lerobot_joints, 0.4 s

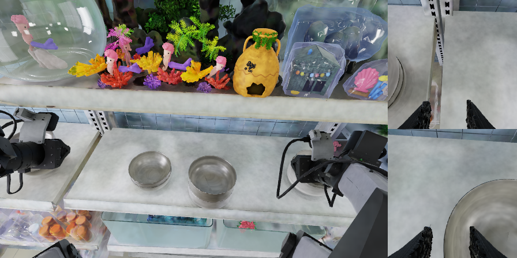R joints -40 59 26 -17 -28 -29, 253 -341 94, 73 -1 -68, -2 -100 0, 34. L joints 36 61 40 -29 29 29, 278 328 149, 73 -7 -68, -9 -100 1, 33. Camera -83 -4 555, 73 -5 -68, -5 -100 2
{"right_j1.pos": -39.9, "right_j2.pos": 58.6, "right_j3.pos": 25.8, "right_j4.pos": -17.1, "right_j5.pos": -28.1, "right_j6.pos": -28.9, "right_grip.pos": 36, "left_j1.pos": 35.6, "left_j2.pos": 61.1, "left_j3.pos": 39.8, "left_j4.pos": -29.2, "left_j5.pos": 28.5, "left_j6.pos": 29.4, "left_grip.pos": 36}

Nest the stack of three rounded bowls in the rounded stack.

{"right_j1.pos": -39.9, "right_j2.pos": 58.6, "right_j3.pos": 25.8, "right_j4.pos": -17.1, "right_j5.pos": -28.1, "right_j6.pos": -28.9, "right_grip.pos": 37, "left_j1.pos": 41.6, "left_j2.pos": 70.0, "left_j3.pos": 47.1, "left_j4.pos": -28.8, "left_j5.pos": 31.7, "left_j6.pos": 32.4, "left_grip.pos": 36}
